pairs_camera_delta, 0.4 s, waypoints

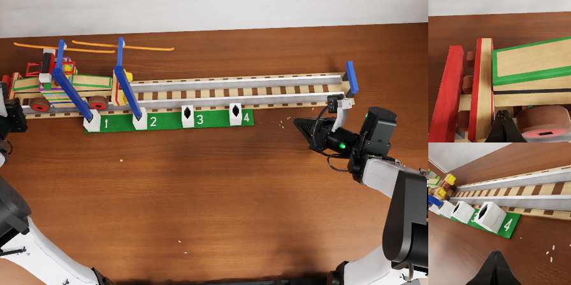R 208 -50 875, -75 -41 51, 62 -21 75, 0. L -520 -105 933, -1 -64 77, 100 -2 0, 0. Camera 899, 0 -37 -93

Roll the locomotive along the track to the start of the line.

R: position x=+0 y=+0 z=+0 rotation rx=-0.1 ry=+0.2 rz=+0.2 | L: position x=-1 y=+7 z=-4 rotation rx=-0.4 ry=-0.6 rz=-0.1
